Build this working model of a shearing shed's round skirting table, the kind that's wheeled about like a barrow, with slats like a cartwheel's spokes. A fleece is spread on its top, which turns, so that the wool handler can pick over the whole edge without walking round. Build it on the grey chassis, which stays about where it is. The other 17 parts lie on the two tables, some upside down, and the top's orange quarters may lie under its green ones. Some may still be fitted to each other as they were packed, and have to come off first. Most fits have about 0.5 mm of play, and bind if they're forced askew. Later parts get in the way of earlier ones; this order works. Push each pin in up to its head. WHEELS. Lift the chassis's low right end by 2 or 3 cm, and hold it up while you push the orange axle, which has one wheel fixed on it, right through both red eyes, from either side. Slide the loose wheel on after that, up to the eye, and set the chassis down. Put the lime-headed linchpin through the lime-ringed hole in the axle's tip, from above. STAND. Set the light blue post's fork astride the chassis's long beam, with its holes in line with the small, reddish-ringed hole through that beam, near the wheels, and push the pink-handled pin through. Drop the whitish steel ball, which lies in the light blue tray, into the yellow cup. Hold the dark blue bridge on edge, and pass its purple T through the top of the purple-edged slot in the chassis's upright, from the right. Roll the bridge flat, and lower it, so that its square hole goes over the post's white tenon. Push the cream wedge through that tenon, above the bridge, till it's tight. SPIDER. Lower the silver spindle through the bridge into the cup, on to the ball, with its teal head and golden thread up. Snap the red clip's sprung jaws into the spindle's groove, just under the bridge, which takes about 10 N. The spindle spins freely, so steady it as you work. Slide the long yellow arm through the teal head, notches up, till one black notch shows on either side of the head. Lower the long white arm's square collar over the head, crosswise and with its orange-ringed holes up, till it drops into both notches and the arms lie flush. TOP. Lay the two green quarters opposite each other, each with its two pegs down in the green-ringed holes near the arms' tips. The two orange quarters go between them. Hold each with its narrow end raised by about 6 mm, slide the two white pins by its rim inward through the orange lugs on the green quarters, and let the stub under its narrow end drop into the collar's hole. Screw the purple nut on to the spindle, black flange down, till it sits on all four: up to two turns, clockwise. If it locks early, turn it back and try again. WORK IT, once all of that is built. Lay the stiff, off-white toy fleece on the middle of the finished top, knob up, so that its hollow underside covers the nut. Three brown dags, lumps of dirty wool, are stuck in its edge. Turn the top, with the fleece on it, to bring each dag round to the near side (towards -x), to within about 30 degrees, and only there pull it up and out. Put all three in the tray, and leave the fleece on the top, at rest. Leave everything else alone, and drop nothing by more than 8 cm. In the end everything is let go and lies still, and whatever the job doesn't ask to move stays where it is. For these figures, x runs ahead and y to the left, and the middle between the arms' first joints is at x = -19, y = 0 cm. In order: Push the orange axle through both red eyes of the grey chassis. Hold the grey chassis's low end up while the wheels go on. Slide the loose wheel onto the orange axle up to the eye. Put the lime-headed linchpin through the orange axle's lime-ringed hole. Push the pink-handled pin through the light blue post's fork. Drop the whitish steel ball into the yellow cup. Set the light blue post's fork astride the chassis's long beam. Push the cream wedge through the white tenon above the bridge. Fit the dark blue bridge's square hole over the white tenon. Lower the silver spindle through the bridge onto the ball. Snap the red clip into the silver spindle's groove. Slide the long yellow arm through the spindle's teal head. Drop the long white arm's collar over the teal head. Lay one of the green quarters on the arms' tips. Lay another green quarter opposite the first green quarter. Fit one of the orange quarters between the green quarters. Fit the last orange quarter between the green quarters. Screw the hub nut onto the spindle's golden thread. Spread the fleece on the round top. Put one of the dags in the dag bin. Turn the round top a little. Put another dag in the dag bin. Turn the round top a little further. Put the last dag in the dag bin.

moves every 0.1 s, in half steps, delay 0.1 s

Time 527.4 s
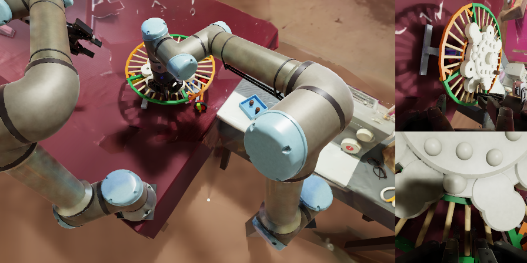C563 R469698391501600500600499500016 L409659414571571498571429505060

R466502502500524500500
R466502504500524500500
R468502504500524500500
R468502506500524500500
R466502506500524500500
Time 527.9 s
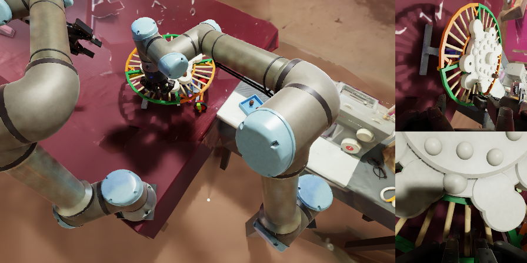C563 R461699392501600500598499481016 L409659414571571498571429505060

R466502508500524500500
R468502508500524500500
R469502510500524500500
R471502512500524500500
R469502512500524500500
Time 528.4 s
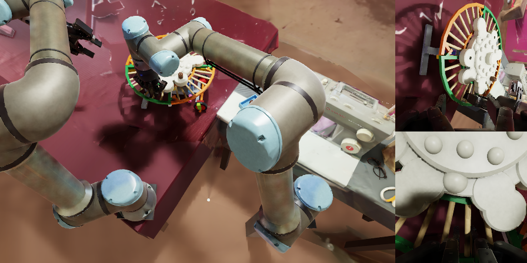C563 R454699394501600500593499463016 L409659414571571498571429505060

R471502514500524500500
R477502509500518500500
R479502511500518500500
R479502513500518500500
R475502516500522500500
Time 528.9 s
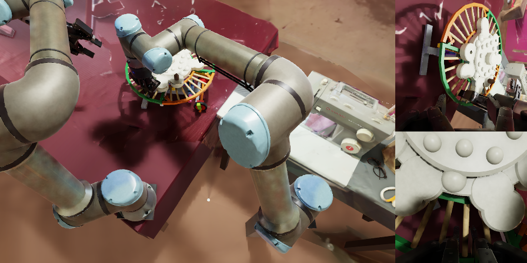C563 R449699397501600500586499449016 L409659414571571498571429505060

R479502513500520498500
R481502511500516498500
R485502511500514500500
R487502511500512500500
R487502511498512500500
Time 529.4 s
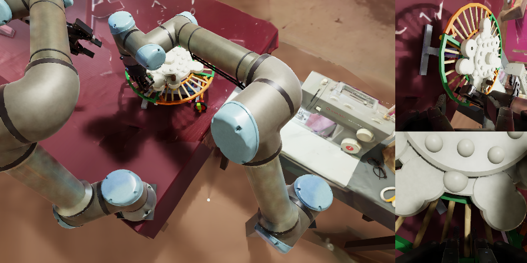C563 R444699400501600500578499437016 L409659414571571498571429505060

R488502509500510500500
R490502505500508500500
R496502502
hold
R500492500
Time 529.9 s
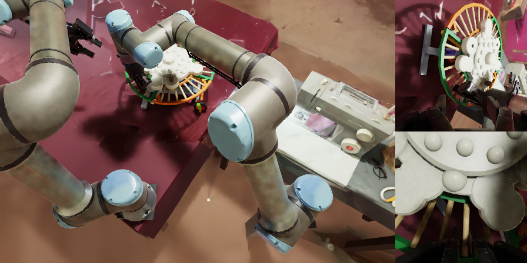C563 R442699401501600500574499433016 L409659414571571498571429505060

R500480500
R500470500
R500466500
R498464500
R498462500
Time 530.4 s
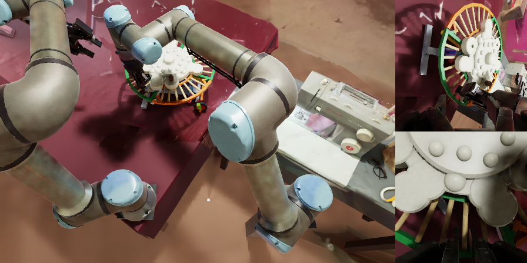C563 R442694401501600500574499433016 L409659414571571498571429505060

R500466500
R500464500500500500513
R500464500500500500513
R498462500500500500512
R500466498
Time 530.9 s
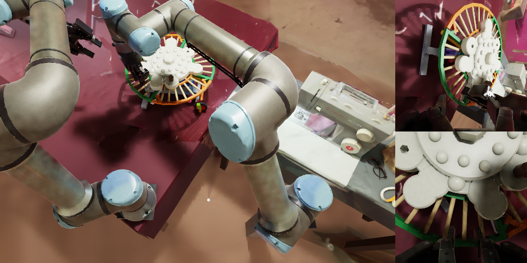C563 R442686402502600500574499433029 L409659414571571498571429505060

R500466500
R500466500
R498464500500500502509
R500464500500500502509
R500470498500500500508
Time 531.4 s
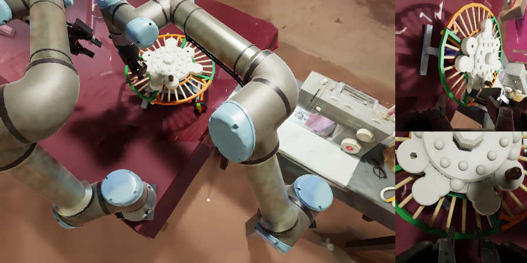C563 R442679402501600500574499433034 L409659414571571498571429505060

R500478500
R500490500
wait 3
R504502502500498500500
R518500505500492502500
R539496510500482502500
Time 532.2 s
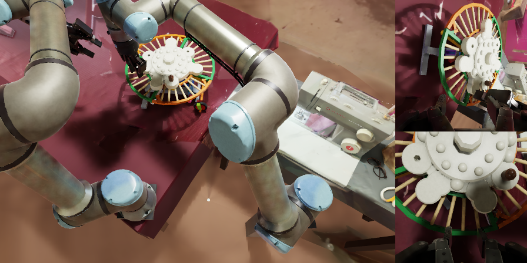C563 R443676402501600500574499433038 L409659414571571498571429505060

R559488515502472504500
R573486516502464502500
R583488515502460502500
R587490513502458502500
R587494509502458504500
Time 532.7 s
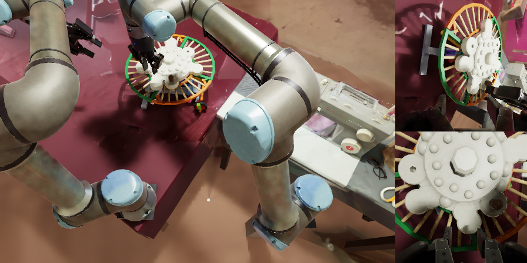C563 R457675404500600501588500453038 L409659414571571498571429505060

R580494505504460504500
R570496502504466502500
R556498501504474502500
R536498500502484500500
R518498501500492500500
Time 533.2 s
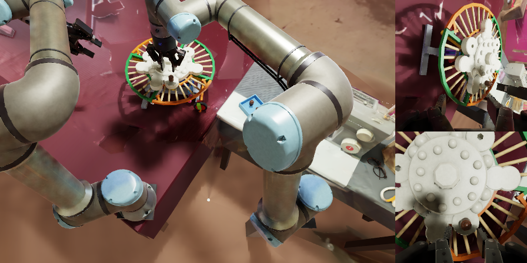C563 R473674405498600502598502478038 L409659414571571498571429505060

R504498500
hold
hold
hold
R498510500500502502500
R498522502
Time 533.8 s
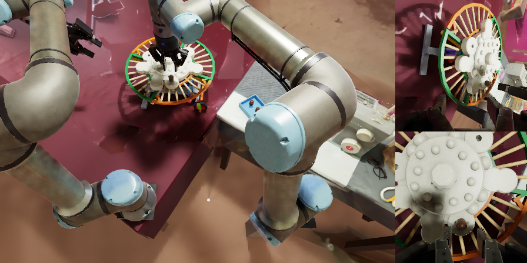C563 R474674405498600502598502481038 L409659414571571498571429505060

R498528500
R498528500500502500500
R496532500
R496536500
R496534500500502498500
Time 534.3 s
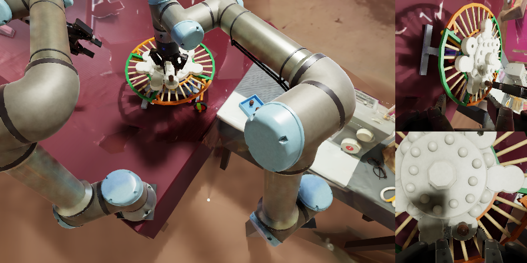C563 R473680405497600502598503479038 L409659414571571498571429505060

R498534500
R498534500
R500526500
R500518498
R500510500
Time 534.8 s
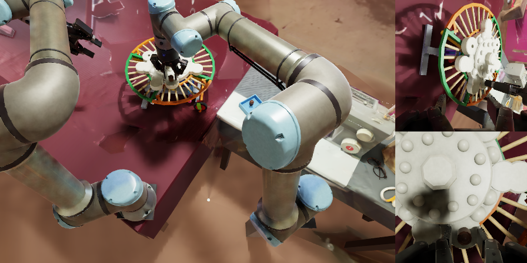C563 R473686406498600502598502478038 L409659414571571498571429505060

R500508498
R500504500
R500504498500500500462
R500502500500500500462
R500502500500500500464
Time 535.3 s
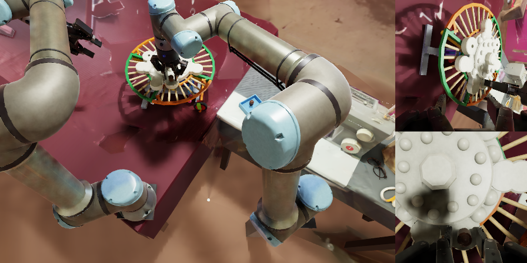C563 R473687406498600502598502478029 L409659414571571498571429505060

R500500500500500500480
R500500500500500500480
R500500500500500500480
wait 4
R500498500
R500496500
R500492500
R500488500
R500480498
R500474498
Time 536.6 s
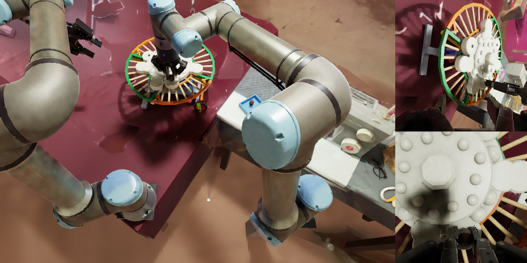C563 R473686406498600502598502478021 L409659414571571498571429505060

R500468498
R500466500
R500464500
R500466498
R500466498
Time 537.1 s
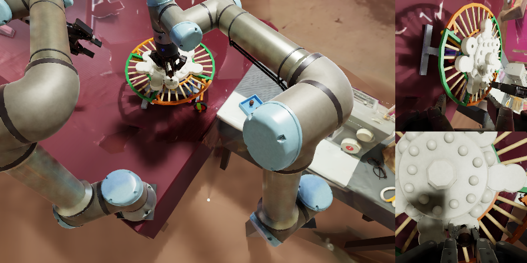C563 R473680405498600502598502478021 L409659414571571498571429505060

R502466498
R500476500
R500488500
hold
hold
